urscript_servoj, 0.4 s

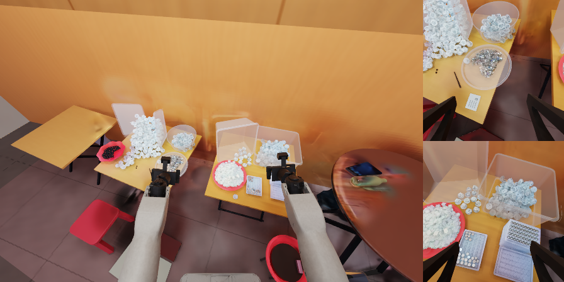R joints 5 -8 0 98 0 -41 1, 601 -286 294, 79 -7 -61, 1 -99 13, 89. L joints -6 7 1 -97 -1 40 1, 591 287 269, 77 7 -63, -1 -99 -13, 89. Torso joints -240. Base. Camera 158 59 1015, 66 0 -76, 0 -100 0
servoj([0.0922, -0.1444, -0.0059, 1.7142, -0.0086, -0.7088, 0.0090]) # right
rq_move(3) # right
servoj([-0.1100, 0.1306, 0.0135, -1.6860, -0.0121, 0.6944, 0.0160]) # left
rq_move(2) # left
set_torso([-0.240])
set_base([0.000, 0.000, 0.0000])

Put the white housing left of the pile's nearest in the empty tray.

set_base([0.020, -0.004, 0.0187])
